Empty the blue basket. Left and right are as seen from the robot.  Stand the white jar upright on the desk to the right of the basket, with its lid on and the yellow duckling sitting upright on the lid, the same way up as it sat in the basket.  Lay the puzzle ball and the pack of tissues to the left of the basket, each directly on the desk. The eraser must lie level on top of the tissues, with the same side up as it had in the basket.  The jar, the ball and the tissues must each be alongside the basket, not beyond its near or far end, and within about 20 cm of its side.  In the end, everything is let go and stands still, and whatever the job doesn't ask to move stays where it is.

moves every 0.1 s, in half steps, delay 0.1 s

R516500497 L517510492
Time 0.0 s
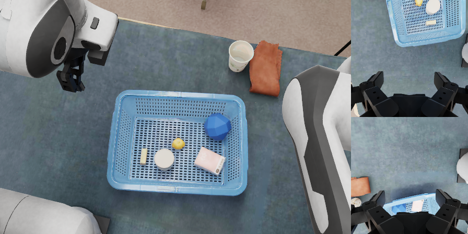C569 R570675310499600497477497403085e545589196 L451671340498600502477502403085e423589223

R533500493 L533522484
R541500491 L574546465500502502494
R535500492 L598562454503506503494
R516500499 L615574446503508505491
R506500501 L614574450504510507495
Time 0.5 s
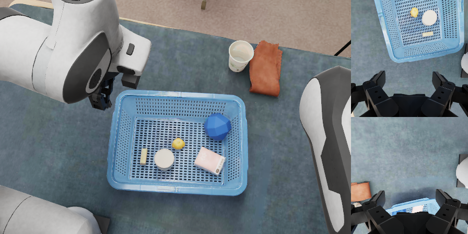C569 R577675308499600497477497403085e545589196 L470683330496600503473502404077e424588225

L614574452502510508492
L618574450502510508495
L616574450502512508495
L614574452502512510500
L612580453502510508500
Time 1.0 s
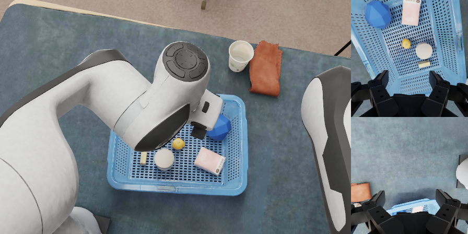C569 R577675308499600497477497403085e545589196 L497701317489599505463501407068e431584238

L609584456502510508500
L591584466501506506500
L576582475501502504500
L543562489
L518544496
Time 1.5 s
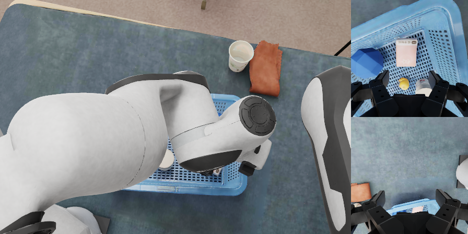C569 R577675308499600497477497403085e545589196 L521724306484599506457498410067e449582264

L501516504
L502504502
hold
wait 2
L505524503500502500506
L507550505500502500506
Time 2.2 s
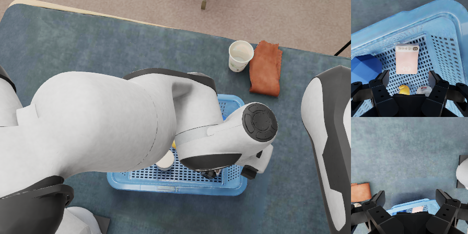C569 R577675308499600497477497403085e545589196 L521726307484598507457499410068e452584272

L507572505
L506572507
L503544505502500500491
L502524502502500500491
L502506502502500500460
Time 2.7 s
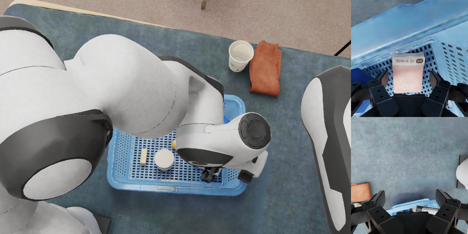C569 R577675308499600497477497403085e545589196 L522741307484598507457499410064e458590287

L500504502502500500460
L500504500500500500460
L500504502500500500460
R487506499 L498486502500500500460
R473512500 L497466503500500500460
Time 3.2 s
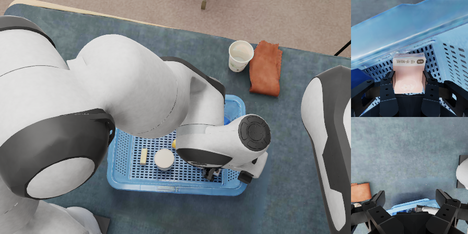C569 R577676308499600497477497403085e545589196 L522741307484598507457500410042e457590285

R438530499500494500500 L462432512500498500460
R412542499502490500500 L427412522500496500490
R393552497502480500495 L391418534500490500490
R391552497502470502495 L383432536498486500490
R391552499502466502494 L381448534496482501490
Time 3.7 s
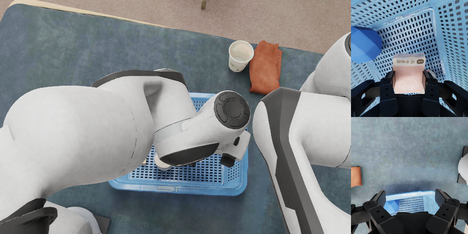C569 R555686308500600497493497400080e547589195 L503722315483598507464500407042e445582259

R391554499502464502500 L380452541498478498490
R389556500502462502500 L376456542500476498490
R389554500500460502500 L374460540500478498490
R392554501500460502500 L372468542498478500490
R392556501500462502500 L373476544498478500490
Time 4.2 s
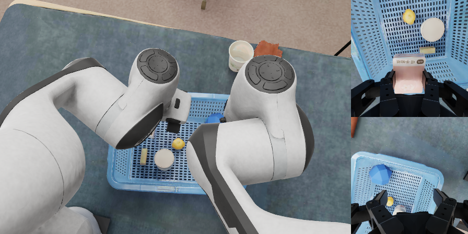C569 R526700308501600498530498405077e551585205 L470711326483598502485500401042e436583240

R392558501502464502500 L371496547500478500490
R394560501502462502500 L371510545500478500490
R398564502500468502500 L386552539500482500490
R404566503500476502500 L404582538500484500490
R425564504500486500500 L444606525500490500490
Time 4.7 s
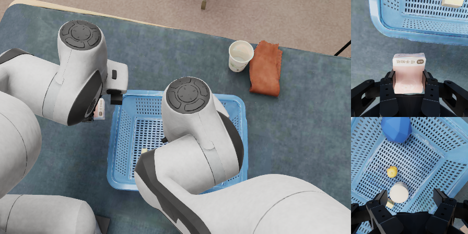C569 R498716307500600499558500419077e547581227 L439719336482598498505499400042e436582247

R443560502502492500500 L470600515500494500490
R476544503 L495568507
R495530505 L497542507
R505512503 L495514505
hold
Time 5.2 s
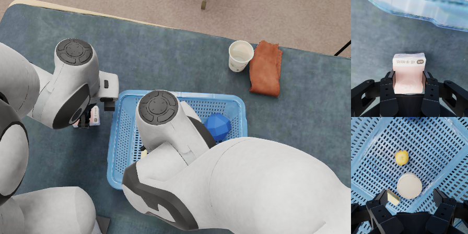C569 R490727308500600500561500421077e541582243 L435735338483598497508499400042e435581272

hold
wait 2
R500522502 L500510500
R500546502 L500522500
R498568500 L500532500
R498570502 L500534502
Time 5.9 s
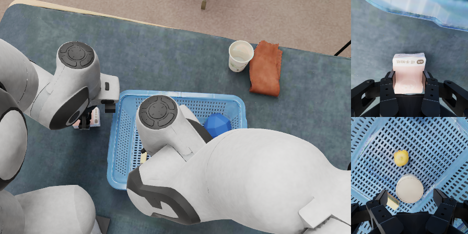C569 R490733307500600500561500421077e540583248 L435738338482598498508499400042e434582276

R499544506500500500487 L499520504
R499524504500500500487 L500512502
R499506504500500500460 L498504502502500500529
R498504500500500500460 L500504500502500500529
R500504500500502500460 L500504498500500500529
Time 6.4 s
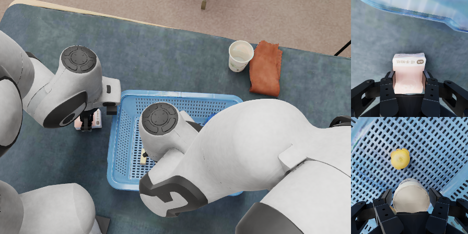C569 R490741308500600500561500421058e538587260 L435742338483598498508500400046e431584282

R500504502500502500460 L500504498498500500520
R502484500500500500460 L500494498500500500511
R502464502500500500460 L500484500
R526422505500500498460 L502458498
R549396508 L503440493
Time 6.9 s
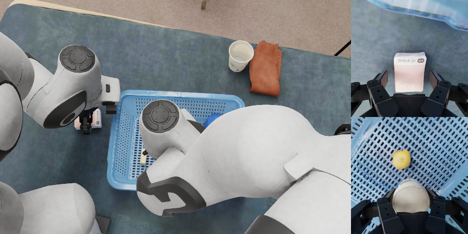C569 R491737308500600500561500421048e539585254 L435740339483599499508500400071e432583278

R587402514 L513420487498504502500
R609424519 L522412481497506505500
R628456525 L539418471497506507500
R631466529 L547426463500506508500
R631476527 L563452451500508508495
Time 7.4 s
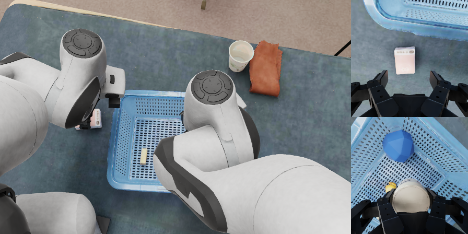C569 R517717314500600500561500421048e547581228 L441719335478598499504500400071e439581249

R633482526 L572468445500508508495
R635492528 L578490444498506509495
R635496528 L578500444498506509500
R632506530 L578508446500506508500
R630516533 L580512446500506508500
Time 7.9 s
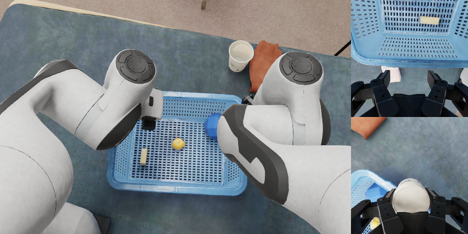C569 R555714322500600500561500421048e552581230 L462714320470595502495500400064e437584234

R624542532 L571524450499506506500
R617562528 L564532457497504505500
R578582522 L541538473
R549588516 L527540484
R512566510 L507530496
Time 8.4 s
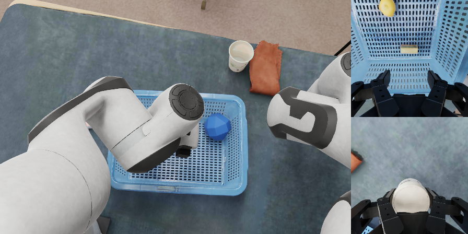C569 R581731328500600499561499421048e558583249 L476722310466594502492499400064e440583240

R505540503 L502522500
R500510502 L500510502
L500504500
hold
hold
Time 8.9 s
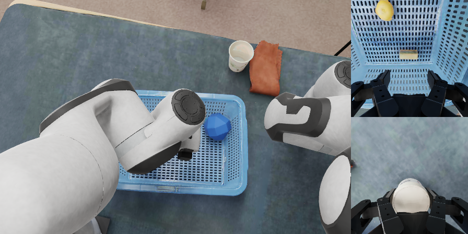C569 R581736328500600500561500421048e560585258 L476725310466594502492499400064e443582246

hold
R500512500 L498528500500502502500
R500522500 L500554500
R500532500 L502578502
R500532502 L503576503
R501520504 L501550506502502500490
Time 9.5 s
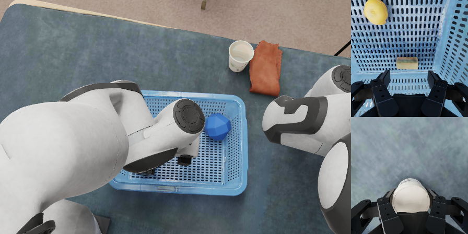C569 R581741328500600500561500421048e561587262 L476737310465594502492499400064e446582261

R500510502 L503530503502502500490
R500502502500500502523 L501510504502500500460
R500502500500500502523 L500504502500500500460
R500502500500500500523 L500502500500500500460
R500502500500500500516 L500502500500500500460
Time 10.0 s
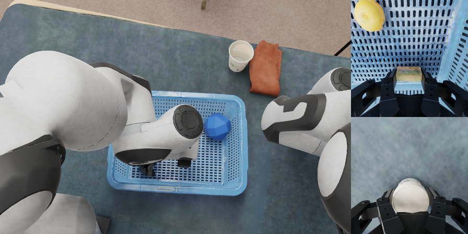C569 R581743328500600500561500421065e562587263 L476741311466594503491500400040e447583273

R500482500500500500506 L500490500500500500461
R500462500 L500476500500500500461
R498416498 L495440503
R495388495 L490416502
R454400488 L477396509
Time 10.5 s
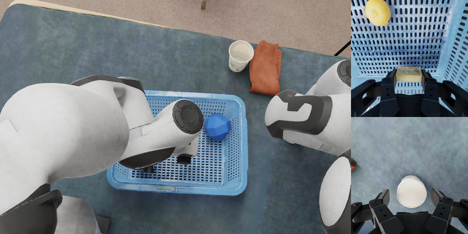C569 R581728329499600501561501421071e559584253 L475731312465594504491501400040e445583257

R413430484 L465396518
R371470483498500498495 L438418536
R364478485500500498495 L424436547
R359486482500502500491 L410464557
R359492482500502500494 L407480563
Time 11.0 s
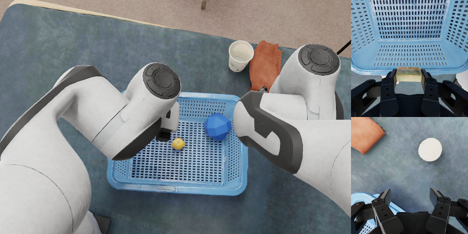C569 R550717326500600500561500421064e551580235 L460711322466594503491500400040e439585232

R361498481498500500490 L405506564
R362500485498500500494 L408520565
R362506485 L422548554
R362512487 L435566547
R381526489 L463574529
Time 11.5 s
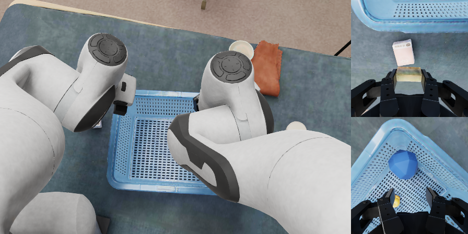C569 R513718321500600500562500421054e546581237 L437719336466594503491500400040e442583245

R400536493 L483568518
R451540499 L498544509
R482536502 L499528504
R505516503 L499510504
R502504502 L500502502
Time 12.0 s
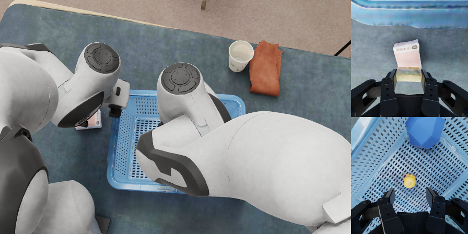C569 R500726320499600499561500421054e543583247 L435730338466594503491500400040e441581265

hold
hold
hold
hold
R502526500 L498510500
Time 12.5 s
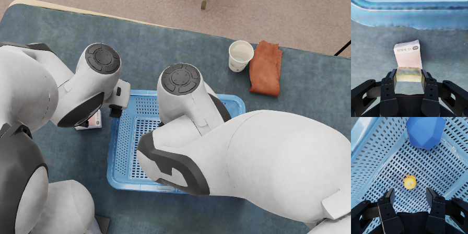C569 R500726320500600500561500421054e543583250 L435730338466594503491500400040e440581267

R502552500 L496522501
R500574502 L496534501
R501574506 L498534502
R499548506502500500491 L501522504
R497528505502500500491 L503510503
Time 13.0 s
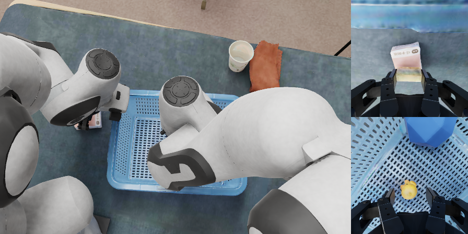C569 R500741320500600499561499421051e542587261 L434736338466594503491499400040e437582274

R497508503502500500460 L502504502500500500521
R500504502500502500460 L500504500500500500521
R500504502500502500460 L500504500500500500521
R500504502500500500469 L500504502500500500514
R500486502500500500473 L502484502500500500505
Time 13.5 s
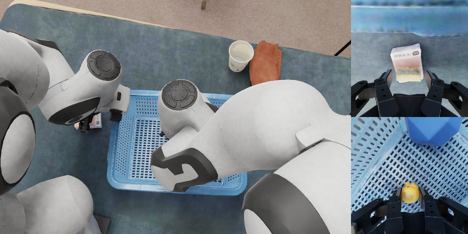C569 R500741320500600500561500421027e542587261 L434737338466594503491500400061e438582272

R500466502500500502473 L502464502
R521424504500500500473 L525424494502504500500
R543396501 L548402487503506497500
R582398502 L591410478506516490505
R603418504 L615432475508522488505
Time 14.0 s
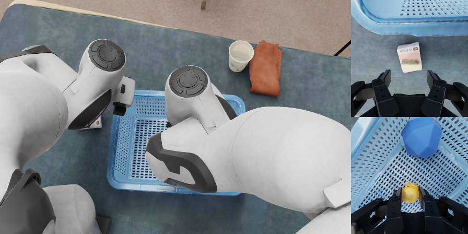C569 R506725321501600501561500421027e544583247 L442721338467594507487503401062e444582253

R627450509 L629470472509526486510
R630462512 L630482476511528485507
R631476510 L634494477513530483511
R633482510 L634502475513528483506
R636490511 L634508477513528483508
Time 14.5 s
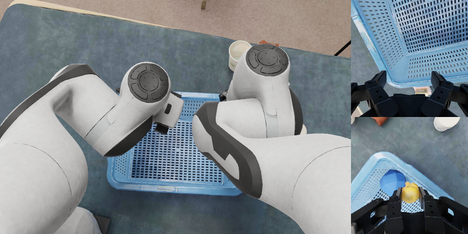C569 R542713324500600500561500420027e549580230 L480713331486596525460518410080e440584237

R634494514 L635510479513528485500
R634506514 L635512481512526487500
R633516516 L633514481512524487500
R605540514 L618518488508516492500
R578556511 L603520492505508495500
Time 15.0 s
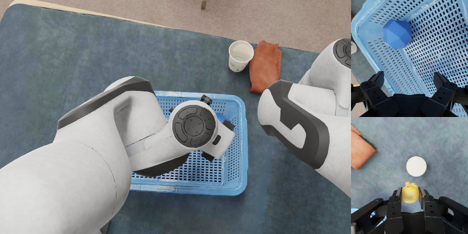C569 R574714327500600500560500420027e554580235 L511715326503593536445531423083e446583245

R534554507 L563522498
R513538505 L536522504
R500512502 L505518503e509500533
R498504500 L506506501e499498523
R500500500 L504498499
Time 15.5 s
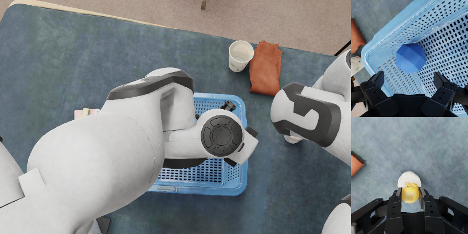C569 R581724328500600500561500421027e558582246 L523720326505593537443533425083e454584255

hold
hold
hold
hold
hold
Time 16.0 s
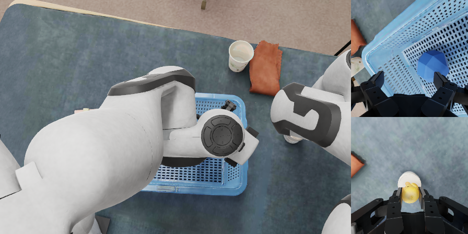C569 R581724328500600500561500421027e558582246 L523720326505593537443533425083e454583256

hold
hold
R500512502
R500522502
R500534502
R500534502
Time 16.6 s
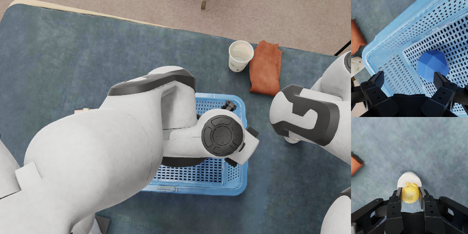C569 R581728328500600500561500421027e558582248 L523719326505593537443533425083e454583256

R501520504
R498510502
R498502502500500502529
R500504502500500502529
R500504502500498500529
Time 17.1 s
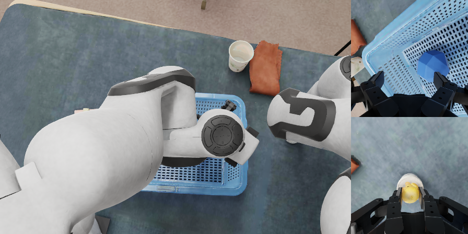C569 R581730328500600500561500421031e559583252 L523719326505593537443533425083e454583256

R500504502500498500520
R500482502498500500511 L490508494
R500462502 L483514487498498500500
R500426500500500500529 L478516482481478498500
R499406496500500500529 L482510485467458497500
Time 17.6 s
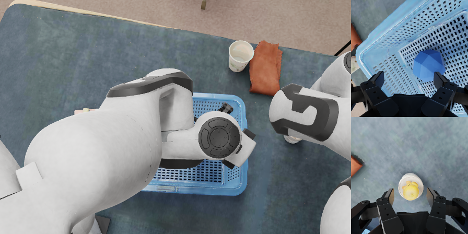C569 R581725329500600500561500421057e558582248 L520721324504594535447531421083e453583257

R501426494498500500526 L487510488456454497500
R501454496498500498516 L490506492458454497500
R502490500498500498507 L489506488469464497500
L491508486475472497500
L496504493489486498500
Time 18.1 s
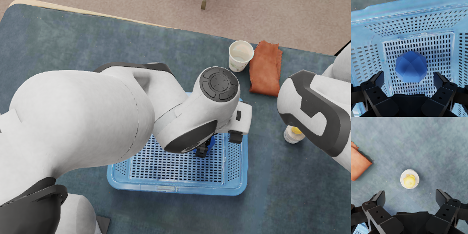C569 R581712328500600500561500421085e555580236 L516724321499600503483503401083e449583267

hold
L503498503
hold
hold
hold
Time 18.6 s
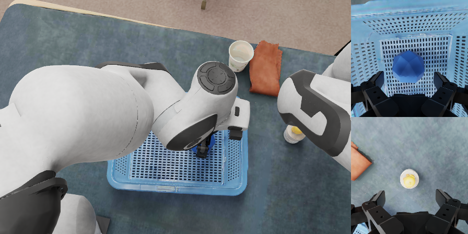C569 R581712328500600500561500421085e555580236 L516724320499600499487499401083e448583270

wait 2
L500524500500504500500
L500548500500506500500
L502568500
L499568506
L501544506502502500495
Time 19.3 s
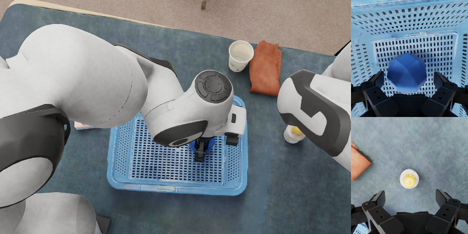C569 R581712328500600500561500421085e555580236 L515736320500600499484499401083e447586285

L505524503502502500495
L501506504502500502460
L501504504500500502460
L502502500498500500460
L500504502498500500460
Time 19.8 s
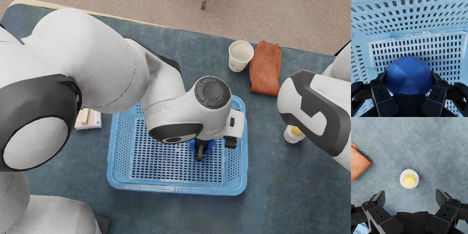C569 R581712328500600500561500421085e555580236 L516739320500600500483500401064e448589292

L498482500500500500460
L496462501500500500460
L459424511
L428404518
L383408528498504502490e519476252
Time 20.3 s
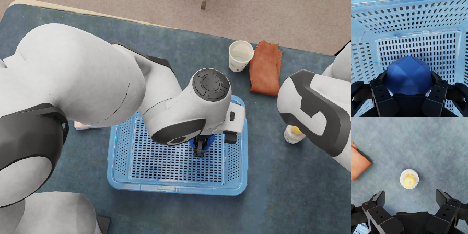C569 R581712328500600500561500421085e555580236 L512729323499600500483500401064e446585275

L357408531498508498490e503496270
L342414537499510494490e481506312
L338428538498510492490e470512365
L350456533497510495490
L370476535498510498490
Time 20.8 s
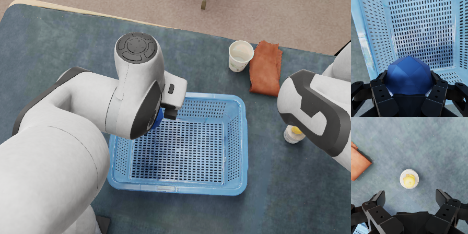C569 R581712328500600500561500421085e555580236 L478713331499600500478500403064e446584240

L369480539500508498490
L363480536500508498490
L364496534500510498490
L365508538500510500490
L373540538500508500490
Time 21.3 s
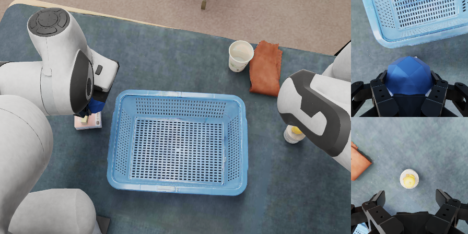C569 R581712328500600500561500421085e555580236 L439711341499600500469500405064e442583245

L383564538498506500490
L424590527
L455596520500504498490
L488572509
L493546506
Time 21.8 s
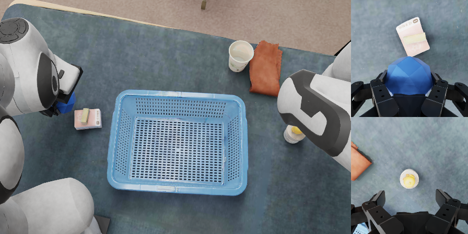C569 R581712328500600500561500421085e555580236 L421732346500600499466499406064e434581270

L497512505
hold
hold
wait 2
L500510500
L500522500
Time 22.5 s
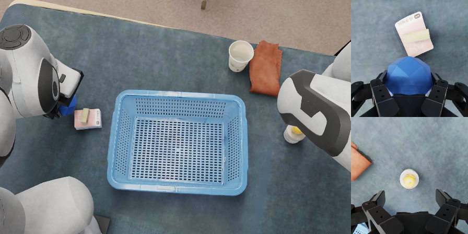C569 R581712328500600500561500421085e555580236 L420734346500600499466499406064e430582277

L500532502
L498534502
L498520502
L498512500
L503510497500500500521
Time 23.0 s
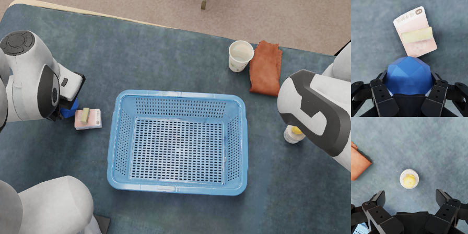C569 R581712328500600500561500421085e555580236 L420739347500600500466500406064e427584283

L503510497500500500521
L503510497500500500521
L500504500500500500513
L500488500
L500474500
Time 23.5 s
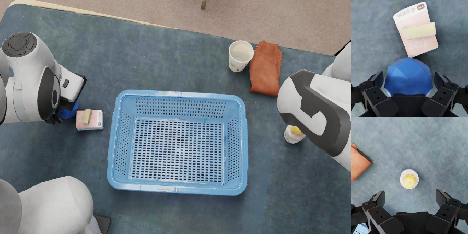C569 R581712328500600500561500421085e555580236 L420740346500600500466499406085e428584280

L500436500
L501412496
L503408495
L503422495
L500454498
